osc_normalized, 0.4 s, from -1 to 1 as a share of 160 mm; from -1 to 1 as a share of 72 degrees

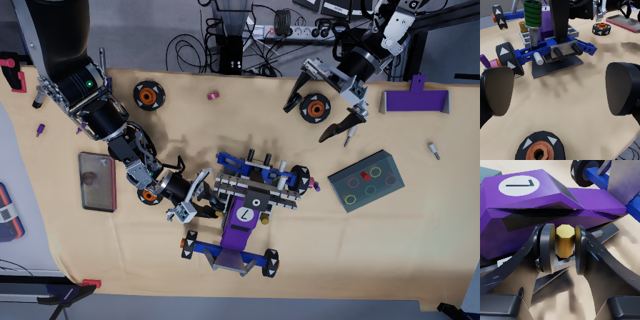R 455 -51 117, 62 76 -18, 78 -62 3, 19. L 229 137 145, 79 -61 -3, -61 -79 0, 89. Camera 120 12 679, 34 -2 -94, -2 100 -2

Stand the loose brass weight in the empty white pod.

[-0.001, -0.004, -0.030, 0.002, -0.001, -0.002, 1.00, 0.000, 0.000, 0.000, 0.000, 0.000, 0.000, -1.00]
